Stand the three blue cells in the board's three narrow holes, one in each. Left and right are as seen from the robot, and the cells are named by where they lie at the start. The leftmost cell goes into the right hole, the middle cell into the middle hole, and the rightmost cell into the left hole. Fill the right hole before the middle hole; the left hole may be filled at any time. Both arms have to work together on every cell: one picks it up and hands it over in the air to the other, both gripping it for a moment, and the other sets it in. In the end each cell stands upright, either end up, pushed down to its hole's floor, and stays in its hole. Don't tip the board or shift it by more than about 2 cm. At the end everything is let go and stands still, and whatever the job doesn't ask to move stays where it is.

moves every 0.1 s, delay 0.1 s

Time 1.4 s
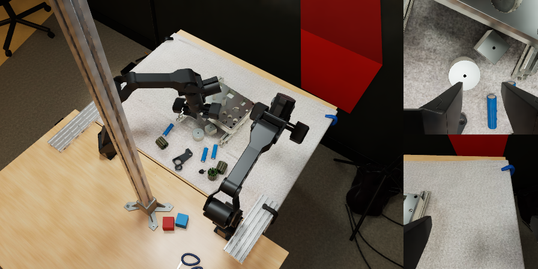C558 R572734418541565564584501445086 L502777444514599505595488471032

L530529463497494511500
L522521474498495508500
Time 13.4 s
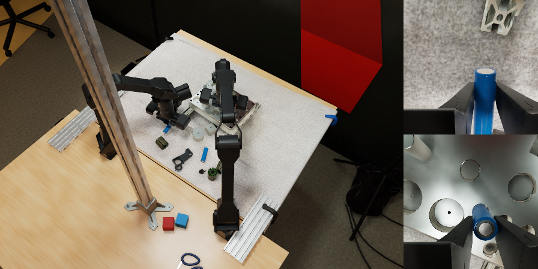C558 R525780463507597521597499474015 L467796453503600503587499451014

R500502500499500500514 L497469497500474482490
R500500500499500500514 L499473497499473481490
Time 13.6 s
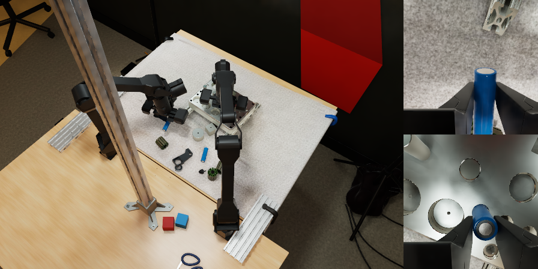C558 R525781463507597521597499474015 L466789453512599506593490465014

R500500501500500500514 L504479498497474480490
L508482498495474479490
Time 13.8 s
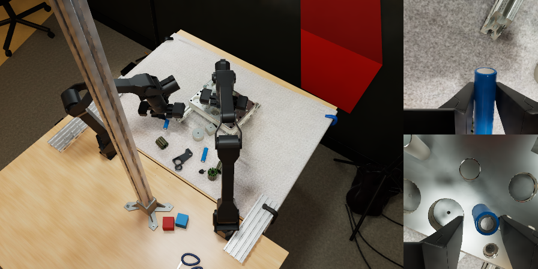C558 R525780463507598521597499474030 L466784452524597509596478483014

R500489500501500500500 L511485499493475479490
R500476500502500500500 L512486499491476478490
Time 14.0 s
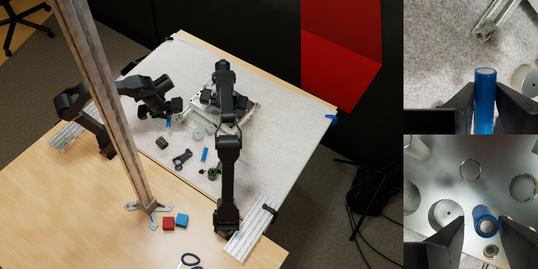C558 R525780463507598521597499474029 L468781452536593511593463501014

R489467494510496502500 L514487499489478477490
R478466486516492504500 L515488499488479477490
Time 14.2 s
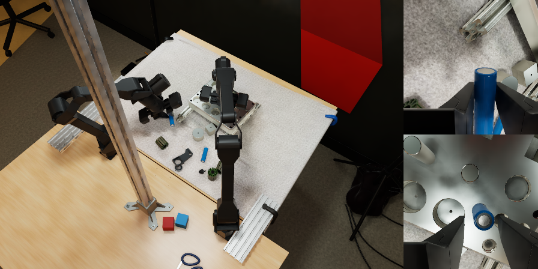C558 R525775462507597524597500474029 L470779452548587513585450519014

R467474479522486507500 L516489500486480478490
R463481475524483508500 L516489500485481477490
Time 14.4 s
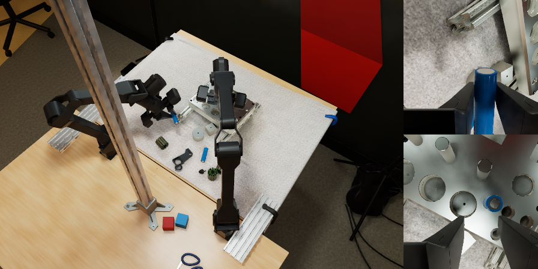C558 R520768459501593536598506481029 L473776452559579514572440535014

R462485474525482508505 L516489500483483477490
R461484474524481507505 L515489499482484477490
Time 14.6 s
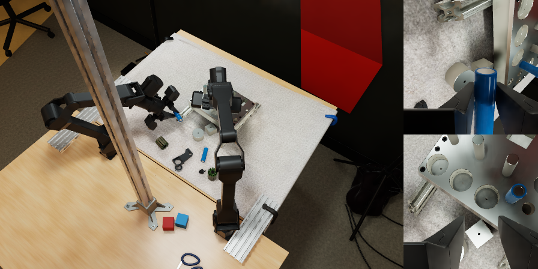C558 R512765454490586551599514495030 L477775452569571515556434551014

R462484474524481508505 L514490499482487479490
R462484474524481508500 L513491500483489481490
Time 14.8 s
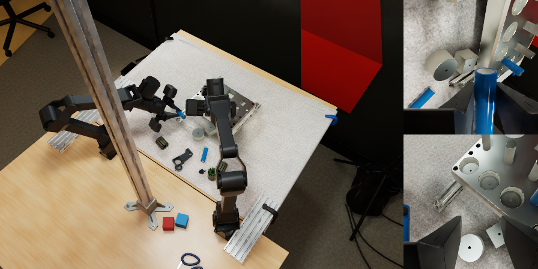C558 R504762449478575562598519510034 L480773452578561515539434564014

R465490480520483507500 L509493501487493486490
R468494486517484506500 L506495500491496490490
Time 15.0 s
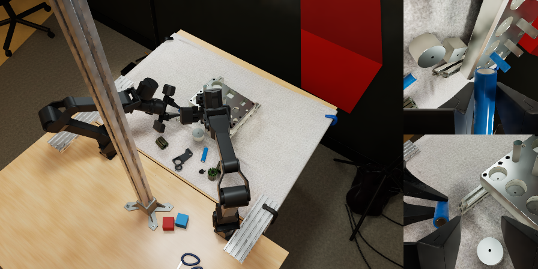C558 R497759445466563570594523526034 L482771452584553515526438574014

R478504498510491503500 L503497500496498495490
R486509508504497501500
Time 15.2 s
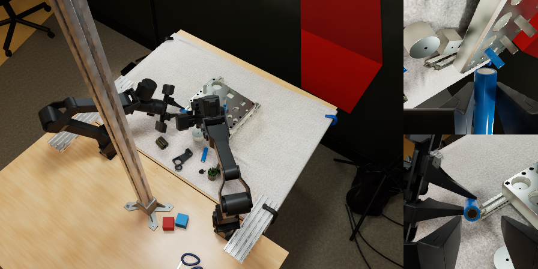C558 R491758442456554572590523537034 L483770452586548514521440577014

R494508508
R498503504
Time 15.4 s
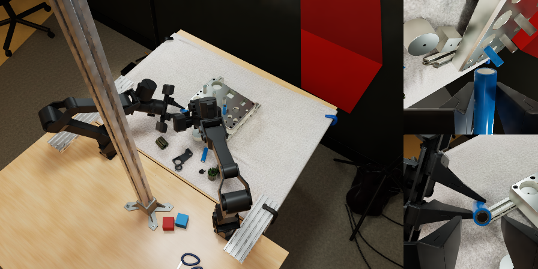C558 R489760444455553572589522539034 L483770452587548514520440578014

hold
hold
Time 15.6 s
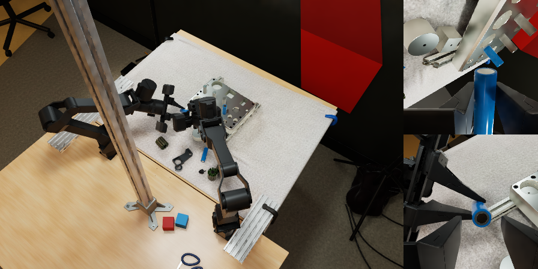C558 R489761444456553572589522539034 L483770452587548514520440578014

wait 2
R497504505
R494509509
R492511510
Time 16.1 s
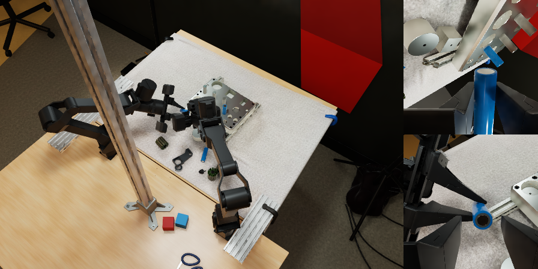C558 R488762446455553572589522539034 L483770452587548514520440578014

R493510510
R496506506500500500466
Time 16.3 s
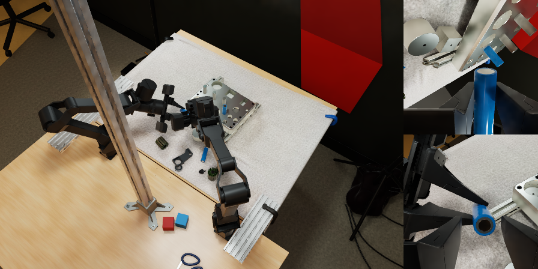C558 R486764448456553572589522539034 L483770452587548514520440578014

R499502502500500500466
R500500500500500500480
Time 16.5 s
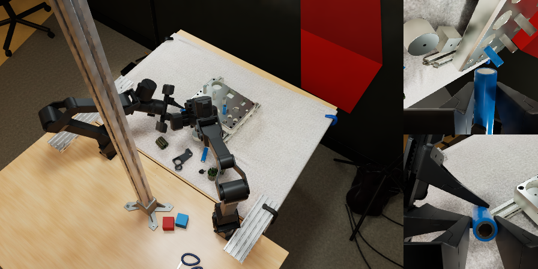C558 R486765449456553572589522539018 L483770452587548514520440578014

R500501500500499500485
R499500500500499500485
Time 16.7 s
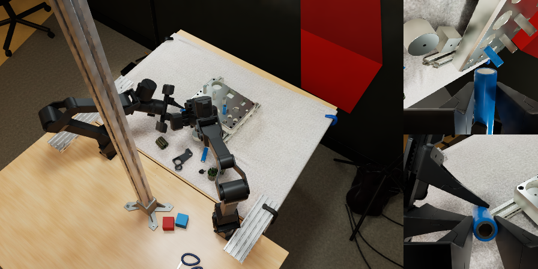C558 R486765449456553572589522539015 L483770452587548514520440578014

R500500500500500500485
hold
